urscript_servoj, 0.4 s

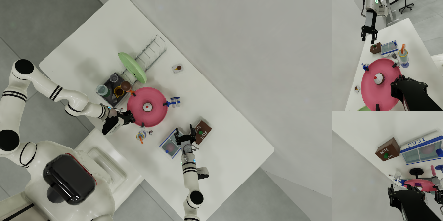R joints 28 60 32 88 -6 13 57, 433 -178 186, 57 60 -56, -81 53 -25, 59. L joints -46 -80 -24 -110 143 -36 6, 299 30 121, 27 -51 -82, -93 7 -36, 6. Camera 368 -105 1354, 6 4 -100, 68 -73 1
servoj([0.4826, 1.0507, 0.5564, 1.5340, -0.1069, 0.2267, 0.9879]) # right
rq_move(32) # right
servoj([-0.8069, -1.3913, -0.4119, -1.9127, 2.4874, -0.6295, 0.0997]) # left
rq_move(234) # left

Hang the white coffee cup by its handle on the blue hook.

servoj([0.4826, 1.0501, 0.5560, 1.5330, -0.1060, 0.2273, 0.9882]) # right
rq_move(28) # right
servoj([-0.8061, -1.3789, -0.4140, -1.9266, 2.4840, -0.6312, 0.0982]) # left
rq_move(200) # left
